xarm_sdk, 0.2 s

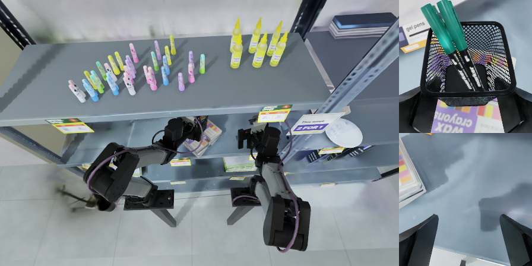R 268 -216 90, 89 24 -38, 26 -97 0, 86. L 310 21 125, 80 -54 -26, -56 -83 0, 74. Camera -199 15 880, 52 -1 -85, -3 -100 -1
right.set_servo_cartesian([268.3, -215.8, 90.3, -179.3, -67.4, 14.3])
right.set_gripper_position(840)
left.set_servo_cartesian([309.8, 20.8, 124.6, -179.8, -75.2, -34.1])
left.set_gripper_position(719)

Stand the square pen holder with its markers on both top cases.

right.set_servo_cartesian([268.3, -215.8, 90.2, -179.1, -67.3, 14.1])
right.set_gripper_position(850)
left.set_servo_cartesian([309.6, 21.4, 119.4, -179.7, -74.9, -33.8])
left.set_gripper_position(572)
